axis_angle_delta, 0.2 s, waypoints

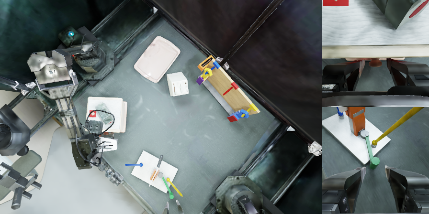R -207 -260 69, 48 54 -69, 83 -52 18, 34. L -200 159 55, 37 31 -88, 66 -76 1, 41. Camera -29 -15 885, 11 10 -99, 69 -72 0

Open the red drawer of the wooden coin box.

right position: 0.0 0.0 0.0; rotation: -0.95 0.29 0.08 0.5; gripper: 3.4
left position: 0.1 0.1 0.0; rotation: 0.37 -0.92 0.16 0.1; gripper: 4.2
